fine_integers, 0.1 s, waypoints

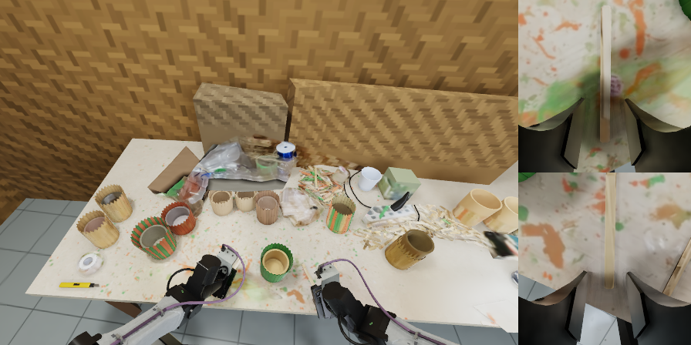R 183 -149 21, 63 27 -73, 40 -91 1, 44. L 227 184 19, 60 -35 -72, -50 -87 0, 44. Camera -43 65 870, 68 1 -73, 4 -100 2
18256,-14904,2056,-27273,-5808,-10905,4405,22676,18432,1850,26518,-7100,10734,4390

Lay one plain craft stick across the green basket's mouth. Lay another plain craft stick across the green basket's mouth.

17950,-15492,895,-27733,-5930,-10485,4329,22731,18402,1874,26583,-7144,10596,4280
